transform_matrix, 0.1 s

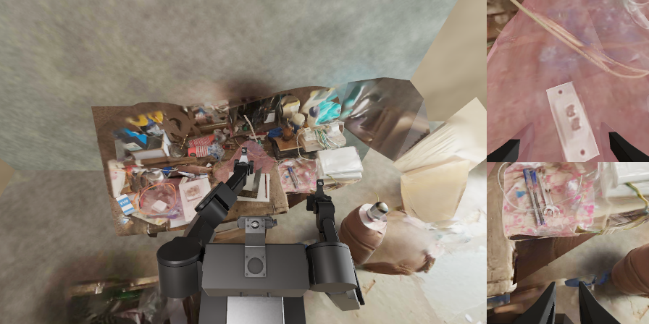R 398 -279 130, 66 0 -75, 0 -100 -1, 19. L 660 42 19, 71 -7 -70, -9 -100 0, 54. Camera -184 15 1275, 56 2 -83, 1 -100 -2
right matrix: 0.748 -0.002 0.664 0.398 -0.007 -1.000 0.005 -0.279 0.664 -0.009 -0.748 0.130; gripper: 0.019
left matrix: 0.693 -0.090 0.715 0.660 -0.061 -0.996 -0.065 0.042 0.718 0.001 -0.696 0.019; gripper: 0.054

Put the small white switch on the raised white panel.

right matrix: 0.748 -0.002 0.664 0.398 -0.008 -1.000 0.005 -0.279 0.664 -0.009 -0.748 0.130; gripper: 0.020
left matrix: 0.695 -0.092 0.714 0.660 -0.062 -0.996 -0.068 0.039 0.717 0.003 -0.697 0.016; gripper: 0.056
